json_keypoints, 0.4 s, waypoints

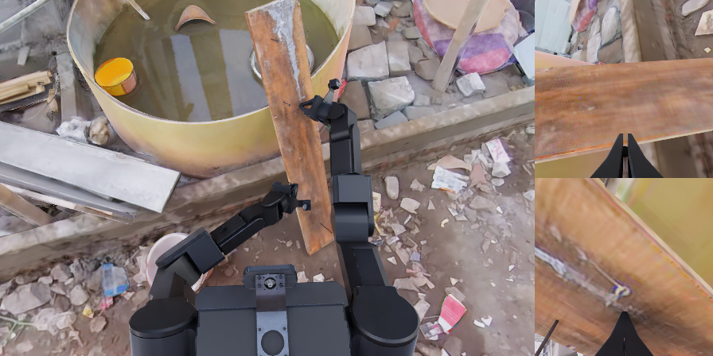R 700 -125 629, 60 64 -48, 7 -64 -77, 0. L 480 -95 474, 70 -55 -46, -59 -7 -80, 3. Camera -8 3 1603, 42 0 -91, -3 -100 -1
{"right": {"points": [628.4, -202.0, 686.3, 699.7, -118.7, 636.5, 701.1, -131.4, 621.2]}, "left": {"points": [396.2, -29.1, 529.3, 472.7, -96.0, 464.5, 486.5, -94.3, 483.2]}}

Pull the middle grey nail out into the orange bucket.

{"right": {"points": [630.6, -199.3, 683.5, 700.9, -115.7, 632.8, 702.1, -128.4, 617.4]}, "left": {"points": [362.6, 112.8, 436.6, 431.8, 79.4, 343.9, 446.9, 86.9, 354.7]}}
